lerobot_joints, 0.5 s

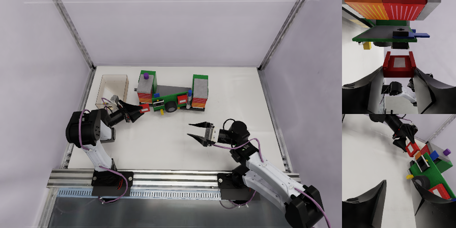R joints 32 42 19 22 -47 -33, 173 -65 219, 18 98 -1, 83 -15 53, 41. L joints 7 104 20 85 59 -92, 320 185 140, 63 -77 0, 2 2 100, 47. Camera -173 12 956, 50 1 -87, 2 -100 -1
{"right_j1.pos": 32.3, "right_j2.pos": 42.0, "right_j3.pos": 18.5, "right_j4.pos": 22.3, "right_j5.pos": -47.2, "right_j6.pos": -32.9, "right_grip.pos": 46, "left_j1.pos": 7.4, "left_j2.pos": 104.0, "left_j3.pos": 19.8, "left_j4.pos": 84.7, "left_j5.pos": 58.6, "left_j6.pos": -92.1, "left_grip.pos": 52}

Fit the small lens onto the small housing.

{"right_j1.pos": 32.3, "right_j2.pos": 42.0, "right_j3.pos": 18.5, "right_j4.pos": 22.3, "right_j5.pos": -47.2, "right_j6.pos": -32.9, "right_grip.pos": 46, "left_j1.pos": 7.1, "left_j2.pos": 104.9, "left_j3.pos": 20.4, "left_j4.pos": 85.5, "left_j5.pos": 58.9, "left_j6.pos": -91.3, "left_grip.pos": 1}
